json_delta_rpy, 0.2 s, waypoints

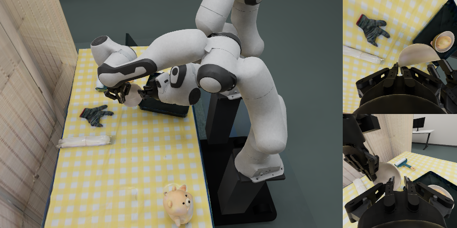R 478 -83 211, 64 -60 -47, -72 -68 -11, 30. L 585 -41 198, -11 5 -99, -92 -37 9, 7. Camera 417 801 1142, -5 -61 -79, -100 8 0

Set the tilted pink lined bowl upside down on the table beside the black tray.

{"right": {"position": {"x": -26.7, "y": -17.4, "z": 20.9}, "rotation": {"roll": 0.7, "pitch": 0.7, "yaw": -0.4}, "grip": 0.36}, "left": {"position": {"x": 0.2, "y": 0.1, "z": 0.1}, "grip": 0.00}}
